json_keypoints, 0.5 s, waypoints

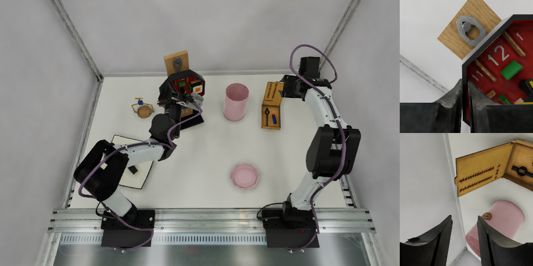R 491 -317 200, 65 -9 -75, -75 9 -66, 30. L 409 135 320, 94 -8 33, 21 -63 -75, 5. Camera -160 2 970, 49 3 -87, 0 -100 -3
{"right": {"points": [413.3, -306.5, 290.5, 510.3, -319.3, 216.6, 472.6, -314.6, 183.5]}, "left": {"points": [296.3, 144.5, 280.1, 411.7, 126.5, 310.4, 406.4, 142.5, 329.5]}}

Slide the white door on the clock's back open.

{"right": {"points": [413.2, -306.5, 290.5, 510.1, -319.2, 216.5, 472.5, -314.6, 183.5]}, "left": {"points": [295.5, 145.2, 285.0, 409.0, 130.2, 322.4, 404.2, 143.3, 336.8]}}
